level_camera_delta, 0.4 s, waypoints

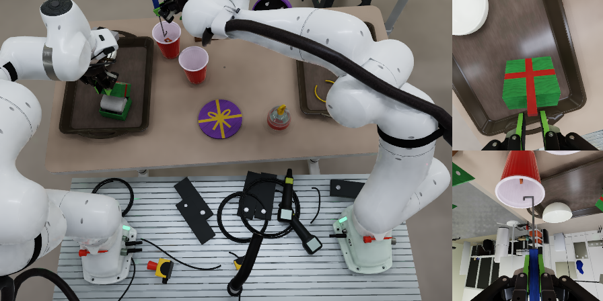R -210 864 812, -73 62 28, -36 0 -93, 14. L -384 965 597, -2 100 -4, 97 1 -22, 24. Camera 1105, -1 93 38, 100 1 0

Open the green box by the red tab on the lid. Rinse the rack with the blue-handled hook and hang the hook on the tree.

R499497499501500500486 L500504496504500499476
